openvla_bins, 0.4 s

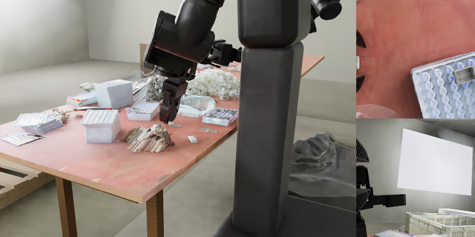R 61 -238 1212, -85 0 -53, -17 94 29, 34. L -36 3 1181, -22 89 41, 46 -28 84, 33. Camera 391, 0 -95 -31

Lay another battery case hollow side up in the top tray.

128 128 128 128 128 128 91 128 132 130 128 129 128 31
